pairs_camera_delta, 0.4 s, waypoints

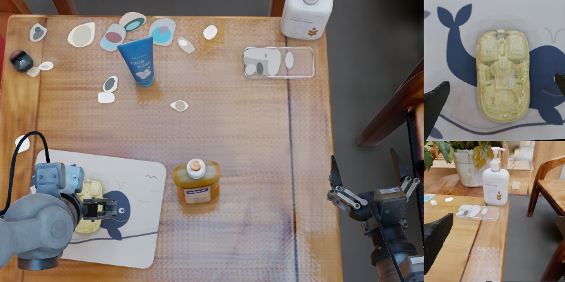R 251 19 984, -13 -84 52, 99 -12 4, 100. L -247 124 1133, 0 3 100, 100 0 0, 99. Camera 1150, 0 -29 -96

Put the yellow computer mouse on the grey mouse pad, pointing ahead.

L: position x=+1 y=-2 z=-82 rotation rx=-0.2 ry=+0.2 rz=+0.2 grip=+1
